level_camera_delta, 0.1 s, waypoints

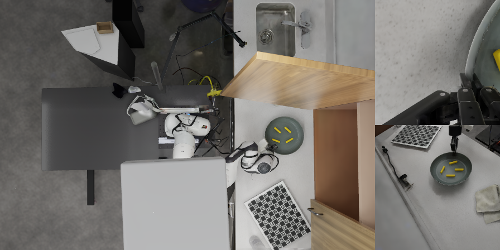R 559 1954 -97, 35 89 29, 68 -45 58, 6. Camera 2010, 1 100 2, 100 -1 0

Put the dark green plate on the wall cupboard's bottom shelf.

R440380480500499502494
